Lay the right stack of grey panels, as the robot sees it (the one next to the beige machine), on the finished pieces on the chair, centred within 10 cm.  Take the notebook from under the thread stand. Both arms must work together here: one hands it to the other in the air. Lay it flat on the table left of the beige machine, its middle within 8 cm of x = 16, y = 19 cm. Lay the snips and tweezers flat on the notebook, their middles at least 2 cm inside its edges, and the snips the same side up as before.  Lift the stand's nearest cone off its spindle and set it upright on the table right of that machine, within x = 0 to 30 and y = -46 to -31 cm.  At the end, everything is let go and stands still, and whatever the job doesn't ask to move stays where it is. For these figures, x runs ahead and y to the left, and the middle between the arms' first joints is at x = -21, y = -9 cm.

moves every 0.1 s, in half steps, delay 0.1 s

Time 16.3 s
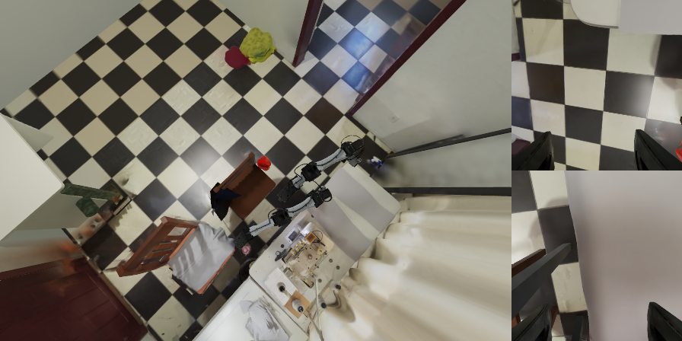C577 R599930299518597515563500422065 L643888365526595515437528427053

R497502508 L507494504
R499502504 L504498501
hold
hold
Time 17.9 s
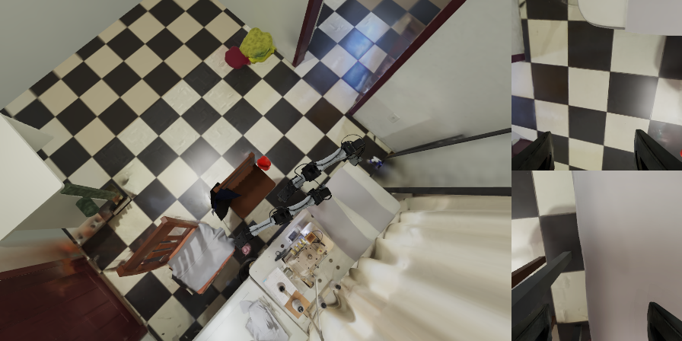C577 R602938303520596517565500424065 L644887366527595516438530428053

R492542500497504506460
R490530496496504504460
R490520496496504504460
R492518497497504503474
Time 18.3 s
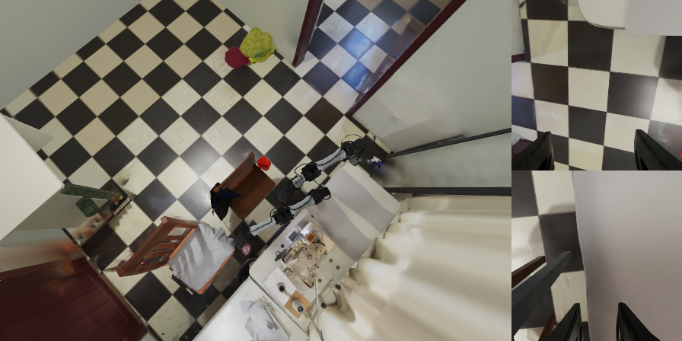C577 R602942304519597517566500425017 L644887366527595516438530428053

R492518497497504503490
R492518494497504503492
R492514494497504503492
R492512494497504503492
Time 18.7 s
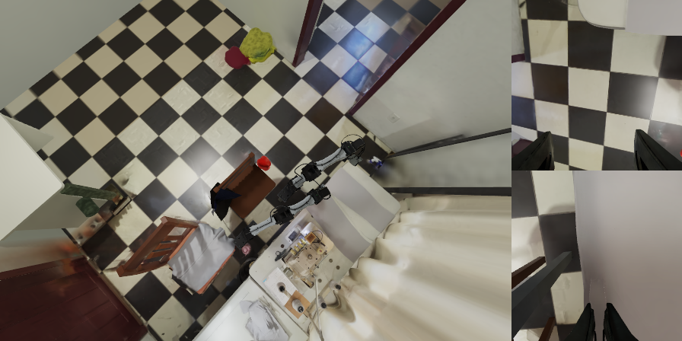C577 R602943304519597517565500424009 L644887366527595516438530428053

R485502490497498503492
R476496484496492504492
R473474478493490501492
R478454477490488496492
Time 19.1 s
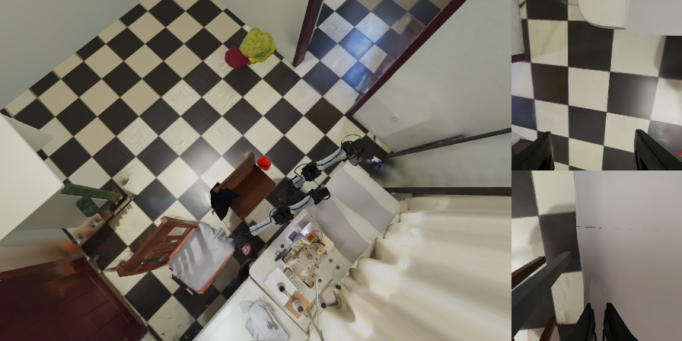C577 R601943304519597517566500424008 L644887366527595516438530428053

R489420477486488486492
R499386476483490477492
R510352479479490467492
R519332479479492461492
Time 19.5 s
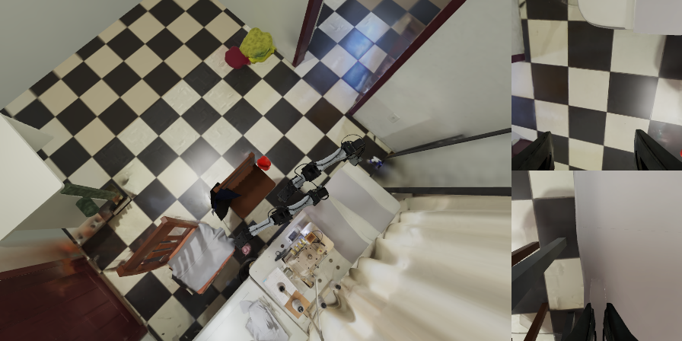C577 R596939300518598510569495428008 L644887366527595516438530428053

R526360486486494466492
R527394491493498470492
R521426490499498479492
R516438493500498483492
